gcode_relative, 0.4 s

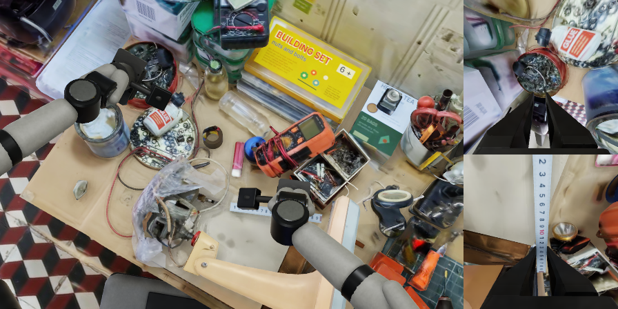R 350 -233 72, -1 -9 -100, 100 2 -1, 18. L 582 153 123, 41 -7 -91, -85 33 -41, 20. Camera 102 -136 1309, 28 4 -96, 17 -99 1

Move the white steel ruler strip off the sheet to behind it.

T1 G91 G1 X2.5 Y-6.6 Z0.1 A-2.3 B-0.2 C-15.3 S13.9
T2 G91 G1 X0.0 Y0.0 Z0.0 A0.0 B0.0 C0.0 S22.0
